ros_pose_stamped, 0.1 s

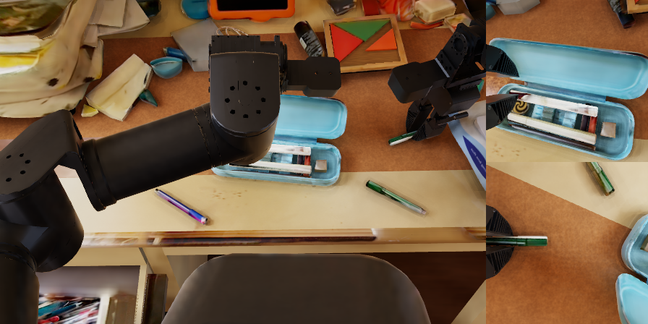R 597 -250 16, 2 20 -98, 92 39 9, 11. L 568 48 95, 30 7 -95, -95 -1 -30, 20. Camera -8 7 860, 54 5 -84, 1 -100 -5
right_pose: {position: {x: 0.5968, y: -0.2498, z: 0.0155}, orientation: {x: -0.545, y: -0.832, z: -0.088, w: 0.048}}
right_gripper: {position: 0.0107}
left_pose: {position: {x: 0.5679, y: 0.0476, z: 0.0953}, orientation: {x: -0.705, y: 0.692, z: -0.085, w: 0.131}}
left_gripper: {position: 0.0201}

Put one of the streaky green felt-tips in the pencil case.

right_pose: {position: {x: 0.5944, y: -0.2467, z: 0.0168}, orientation: {x: -0.545, y: -0.832, z: -0.088, w: 0.048}}
right_gripper: {position: 0.0051}
left_pose: {position: {x: 0.5838, y: 0.1146, z: 0.0962}, orientation: {x: -0.783, y: 0.611, z: -0.093, w: 0.065}}
left_gripper: {position: 0.0276}
